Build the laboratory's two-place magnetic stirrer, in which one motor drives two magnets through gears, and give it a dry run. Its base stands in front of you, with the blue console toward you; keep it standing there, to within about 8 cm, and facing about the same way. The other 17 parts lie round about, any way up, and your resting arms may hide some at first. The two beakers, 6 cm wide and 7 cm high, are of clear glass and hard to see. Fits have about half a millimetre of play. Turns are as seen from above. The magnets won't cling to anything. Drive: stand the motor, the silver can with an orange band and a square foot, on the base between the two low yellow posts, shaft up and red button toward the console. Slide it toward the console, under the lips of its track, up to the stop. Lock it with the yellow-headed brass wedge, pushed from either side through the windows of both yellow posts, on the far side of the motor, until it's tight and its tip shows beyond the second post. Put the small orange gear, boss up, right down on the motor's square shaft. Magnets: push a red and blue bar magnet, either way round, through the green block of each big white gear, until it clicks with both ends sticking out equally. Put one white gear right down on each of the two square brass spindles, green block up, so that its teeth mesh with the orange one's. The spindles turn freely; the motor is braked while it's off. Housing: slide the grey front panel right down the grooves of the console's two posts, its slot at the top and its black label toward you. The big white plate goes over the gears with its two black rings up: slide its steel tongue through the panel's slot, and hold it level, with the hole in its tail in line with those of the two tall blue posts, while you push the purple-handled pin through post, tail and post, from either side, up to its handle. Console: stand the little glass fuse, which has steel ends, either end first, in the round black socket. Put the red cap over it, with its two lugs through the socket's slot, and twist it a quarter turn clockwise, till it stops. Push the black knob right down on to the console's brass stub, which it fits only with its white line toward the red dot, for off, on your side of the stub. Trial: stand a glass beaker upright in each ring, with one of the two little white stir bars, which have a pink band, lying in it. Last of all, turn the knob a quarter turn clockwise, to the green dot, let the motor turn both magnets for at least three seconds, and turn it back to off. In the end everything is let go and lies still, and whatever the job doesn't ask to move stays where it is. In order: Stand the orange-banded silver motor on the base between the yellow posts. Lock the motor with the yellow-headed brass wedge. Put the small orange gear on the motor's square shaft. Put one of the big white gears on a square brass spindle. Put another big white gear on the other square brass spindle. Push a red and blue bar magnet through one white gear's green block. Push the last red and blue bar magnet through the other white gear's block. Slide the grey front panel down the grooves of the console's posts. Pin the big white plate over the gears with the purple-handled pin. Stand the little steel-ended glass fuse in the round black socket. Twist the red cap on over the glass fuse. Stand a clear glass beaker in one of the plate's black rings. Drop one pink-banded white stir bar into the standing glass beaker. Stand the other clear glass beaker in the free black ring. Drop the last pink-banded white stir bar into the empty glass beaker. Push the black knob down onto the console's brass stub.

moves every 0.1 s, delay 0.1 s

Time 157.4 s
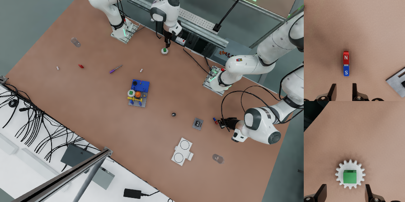C579 R533718421501600501513501401060e444580451 L635724256489597523409500458027e646575323

hold
R498514499
R496525498499499500500
R497529498
R501535500
R506536501503500498500
R509535503504500498500
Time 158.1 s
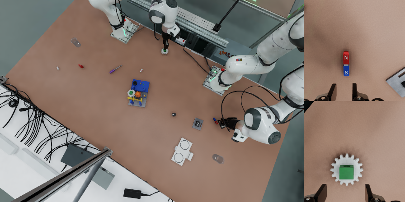C579 R530723420499600497514497401060e444580449 L635724256489597523409500458027e646575323

R510532504504500498500
R510526505504499498500
R511522505503499499500
R511520504503499499500
R511520504
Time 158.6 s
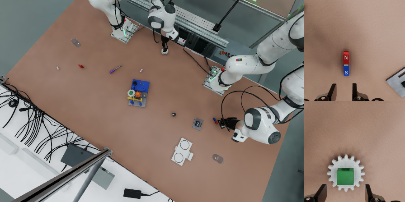C579 R529730420500600498513498401060e447583444 L635724256489597523409500458027e646575323

R512521503
R512522503
R512521503
R513518503
R513515503
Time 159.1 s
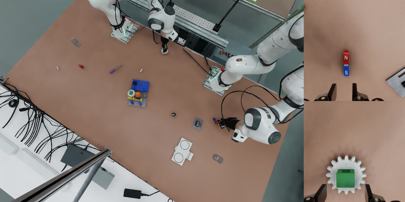C579 R529733420500600498514498401060e448584442 L635724256489597523409500458027e646575323

R513513502
R512512502
R512512502
R510512503
R507510503
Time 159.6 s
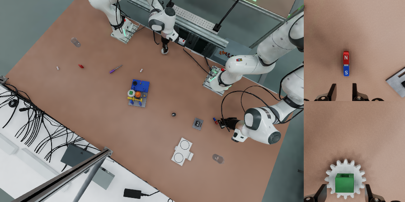C579 R531734420501600499514499401060e449585440 L635724256489597523409500458027e646575323

R504507502
R501503500
hold
R498497499
R498496500
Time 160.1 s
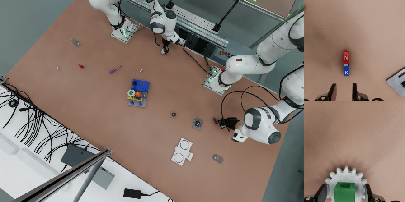C579 R532737420501600501514501401060e451588437 L635724256489597523409500458027e646575323

R498496500
R498496500
R498496500
R498496500
R498496500
R498496500
R497497500
R497498501
R496499501
R496500502
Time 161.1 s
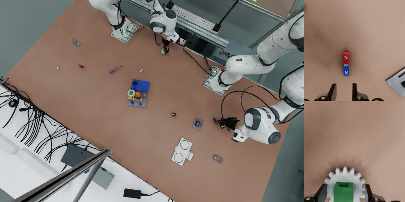C579 R533736420501600501514500401060e451587438 L635724256489597523409500458027e646575323

R497501501
R498501501
hold
hold
hold
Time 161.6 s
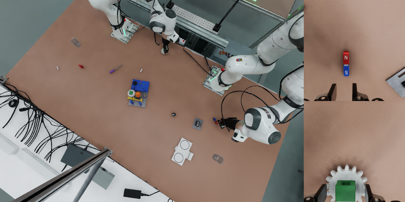C579 R532736421501600501514500401060e451587438 L635724256489597523409500458027e646575323

hold
R500500500500500500460
R500500500500500500460
R500500500500500500460
R500500500500500500460
R500500500500500500470
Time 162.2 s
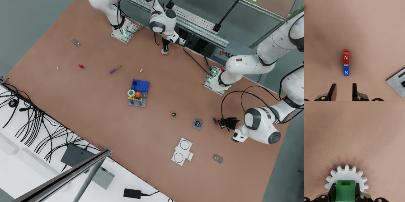C579 R532736421501600501514500401030e451587438 L635724256489597523409500458027e646575323

R500500500500500500472
R500500500500500500472
R500500500500500500472
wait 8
R500487499
R500475499
R498456496500501500490
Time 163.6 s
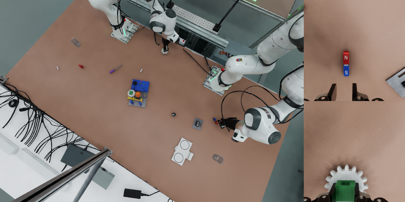C579 R532736421501600500514500401029e450586439 L635724256489597523409500458027e646575323

R495442492
R488433478499502500490
R482430467499503500490
R475445449499504500490
R471460436500504499490
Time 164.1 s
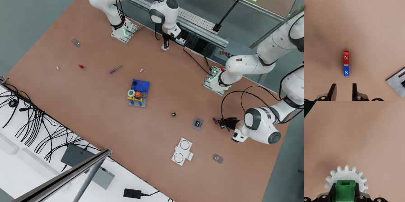C579 R530716415501600500509500400029e442579451 L635724256489597523409500458027e646575323

R470479426501504499490
R471491420503505498490
R473498416504505497490
R475502414505504497490
R478505412505503498490
